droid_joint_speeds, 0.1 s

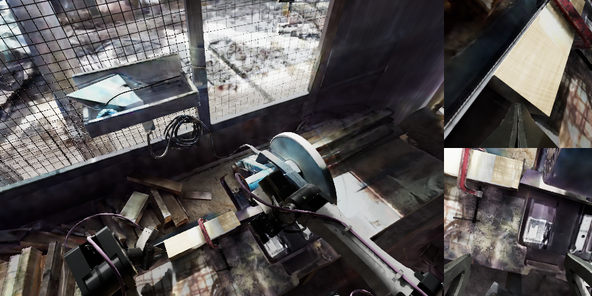R joints 29 75 76 -70 -1 -4, 242 -91 229, 30 19 -94, 55 -84 1, 89. L joints 37 107 51 -51 48 72, 257 272 39, 29 -71 -65, -54 -68 50, 0. Camera -90 59 908, 70 -4 -71, -9 -100 -3

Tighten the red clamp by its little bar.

[-0.37, -0.46, 0.26, -0.34, -0.06, -0.11, 0.00, -0.32, -1.03, -0.42, -0.20, 0.10, -0.47, 1.00]
